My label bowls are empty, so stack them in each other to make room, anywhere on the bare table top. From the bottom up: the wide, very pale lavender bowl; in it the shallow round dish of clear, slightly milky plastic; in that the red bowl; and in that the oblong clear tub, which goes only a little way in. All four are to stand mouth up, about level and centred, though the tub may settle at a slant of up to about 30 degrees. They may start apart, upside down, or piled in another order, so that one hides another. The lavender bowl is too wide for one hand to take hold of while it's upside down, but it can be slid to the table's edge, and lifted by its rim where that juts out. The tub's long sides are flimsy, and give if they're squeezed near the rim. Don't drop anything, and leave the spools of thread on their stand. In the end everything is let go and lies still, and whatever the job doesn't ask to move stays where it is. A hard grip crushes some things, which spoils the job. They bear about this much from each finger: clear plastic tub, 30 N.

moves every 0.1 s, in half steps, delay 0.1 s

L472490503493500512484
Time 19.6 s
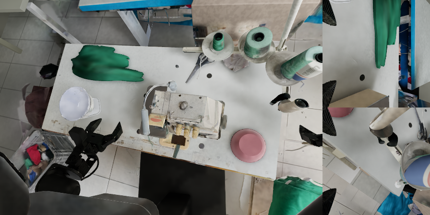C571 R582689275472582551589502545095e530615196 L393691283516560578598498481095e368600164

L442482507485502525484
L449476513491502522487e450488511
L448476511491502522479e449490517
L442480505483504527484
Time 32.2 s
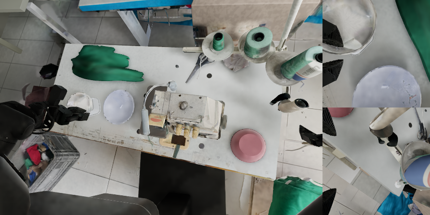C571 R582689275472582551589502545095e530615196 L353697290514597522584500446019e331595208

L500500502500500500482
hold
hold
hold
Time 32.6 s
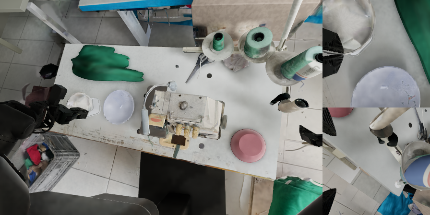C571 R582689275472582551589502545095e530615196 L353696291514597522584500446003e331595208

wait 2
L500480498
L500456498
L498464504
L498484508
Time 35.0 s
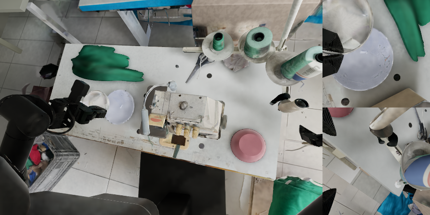C571 R582689275472582551589502545095e530615196 L387688289512597523584502446003e346610214

L564510505
L544508502
L536510502
L536512500
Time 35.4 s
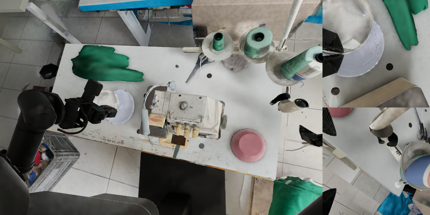C571 R582689275472582551589502545095e530615196 L396689290510597524585504447003e350612218

L538510498e513506517
L530508498e505502518
L518508503
L516506501
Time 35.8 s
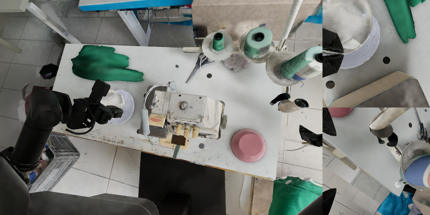C571 R582689275472582551589502545095e530615196 L402691289511597523585503447003e352613220

L518504501
L516506503e493494520
L516506501e487490523
L506506504
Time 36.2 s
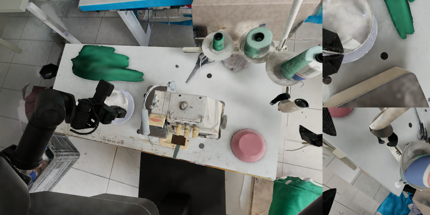C571 R582689275472582551589502545095e530615196 L406692289511597523585503447003e352613222

L510504501
L508502502
L506500502e493494512
Le491494513
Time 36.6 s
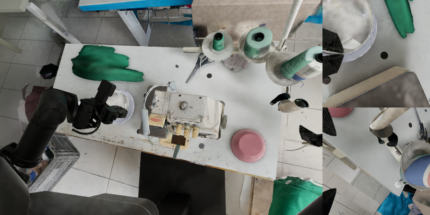C571 R582689275472582551589502545095e530615196 L407692289512597523585503447003e352613223

L496502502
hold
hold
hold
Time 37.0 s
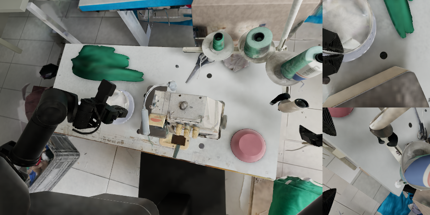C571 R582689275472582551589502545095e530615196 L407693290511597523584503447003e350612224

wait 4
L498518500502500502498
L498534498
L498538492
L498530494e485488513
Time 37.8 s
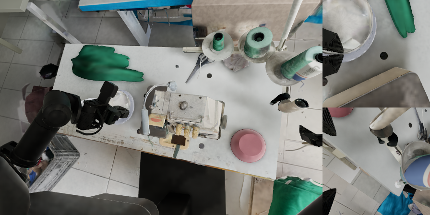C571 R582689275472582551589502545095e530615196 L407698289511596524585504447003e349611225

L496518498e483486515
L494516498
L498514500
L500514498
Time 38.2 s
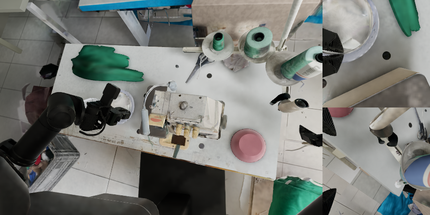C571 R582689275472582551589502545095e530615196 L406701289510597524584504447003e348610226

L498514500
L500514500
L498508500
hold
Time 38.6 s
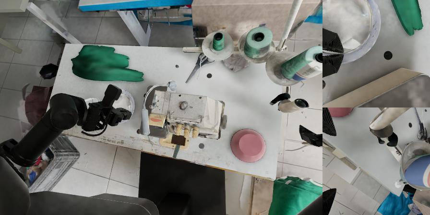C571 R582689275472582551589502545095e530615196 L406703289510597524584504447003e348610226

L498498502502500502514
L494498504500500502511
L498498500500500500509e489490511
Le488490509
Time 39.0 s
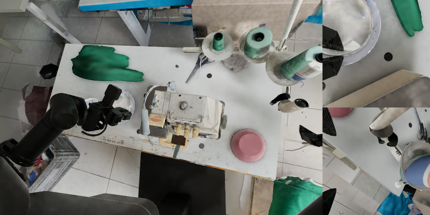C571 R582689275472582551589502545095e530615196 L406703290510596524585505447012e348610227

L496502500
hold
hold
L496500500
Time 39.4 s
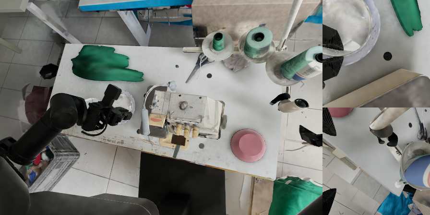C571 R582689275472582551589502545095e530615196 L406703289510596524585505447013e346609228

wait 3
L496474494
L493448486
L506448466500494492500
L517462445499490484500
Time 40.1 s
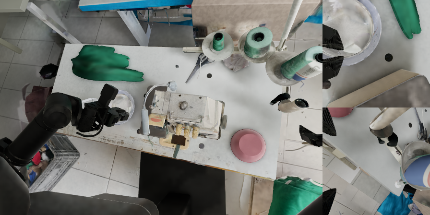C571 R582689275472582551589502545095e530615196 L405697288509596525585505448013e345608225

L520472427497488482500
L513484451497492490500
L515488449497492490508
L523484441499488486508
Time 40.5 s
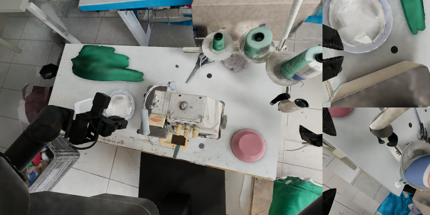C571 R582689275472582551589502545095e530615196 L407692277517595526589497455015e339604214

L526484421497488484506
L517492445497494488500
L515492447497492488505
L519484441497488486500
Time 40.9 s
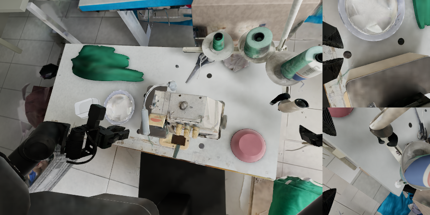C571 R582689275472582551589502545095e530615196 L410689267523594527591489461021e335600204

L526484421495488484500
L517490447497492490500
L517490445495492490500
L521484441497488486500
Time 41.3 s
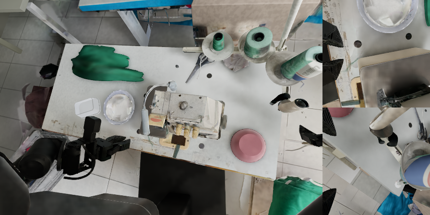C571 R582689275472582551589502545095e530615196 L414687256528592528593481468024e333593195

L524484427497488484500
L517490443495494488500
L513492451495494490508
L512490465500492492508
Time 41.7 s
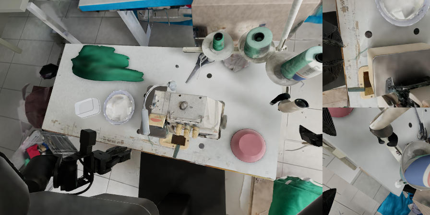C571 R582689275472582551589502545095e530615196 L417685246533590528593474473025e331588189

L514492459498494492506
L514492465498496492500
L511494471498496494500
L511494475498496494500
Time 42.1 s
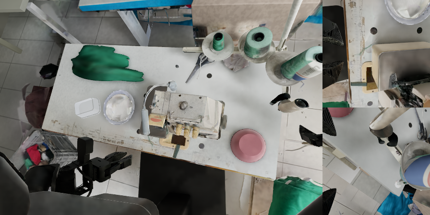C571 R582689275472582551589502545095e530615196 L418683240536588530593470477032e330583185

L511494481498496494500
L509494483
L509494483500498496500
L509494483500498494500
